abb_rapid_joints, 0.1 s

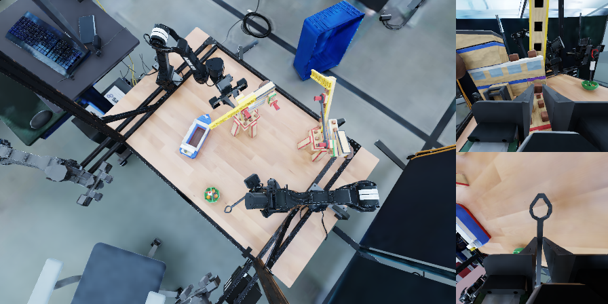R joints 44 75 41 -34 14 145, -153 -228 89, -6 42 -91, -29 -88 -39, 8. L joints 30 100 29 73 48 7, 83 59 192, -30 -95 2, -94 30 -15, 13. Camera -271 -193 1109, 18 16 -97, 65 -76 0
T_ROB_R: MoveAbsJ [43.9,74.6,40.5,-34.1,14.1,145.4], vmax, fine, tool0;
T_ROB_R: g_MoveTo 8.1;
T_ROB_L: MoveAbsJ [30.5,99.5,29.2,73.1,47.7,6.9], vmax, fine, tool0;
T_ROB_L: g_MoveTo 13.0;

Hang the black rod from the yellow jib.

T_ROB_R: MoveAbsJ [40.3,64.9,34.9,-20.8,24.7,141.5], vmax, fine, tool0;
T_ROB_R: g_MoveTo 0.0;
T_ROB_L: MoveAbsJ [34.9,103.4,33.7,73.6,60.1,6.1], vmax, fine, tool0;
T_ROB_L: g_MoveTo 0.0;
